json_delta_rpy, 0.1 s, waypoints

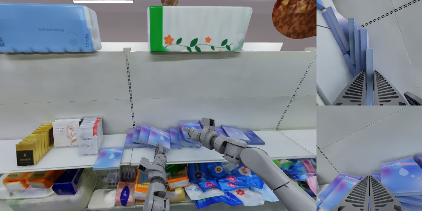R 526 -150 162, 86 37 -35, 23 -90 -38, 0. L 471 9 74, 99 -6 -10, 7 -38 92, 20. Base. Camera -109 25 649, 89 -2 -46, -2 -100 0

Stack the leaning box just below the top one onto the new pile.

{"right": {"position": {"x": 0.0, "y": -0.2, "z": -0.1}, "rotation": {"roll": -0.2, "pitch": 0.6, "yaw": 0.1}}, "left": {"position": {"x": -0.1, "y": 3.5, "z": 4.5}, "rotation": {"roll": 0.1, "pitch": 0.3, "yaw": 0.0}, "grip": 0.00}}
